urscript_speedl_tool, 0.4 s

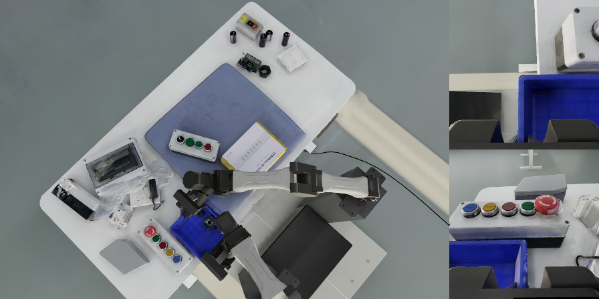R -144 1257 66, -60 44 -67, -73 3 68, 13. L 4 1255 -51, -36 86 -35, -71 -2 70, 11. Camera 1292, 0 97 24, 100 0 0

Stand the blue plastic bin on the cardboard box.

speedl(in_tool([0.056, -0.005, -0.026, 0.00, 0.00, 0.03]), a=5) # right
rq_move(255) # right
speedl(in_tool([0.031, -0.004, -0.045, 0.00, -0.02, 0.00]), a=5) # left
rq_move(255) # left
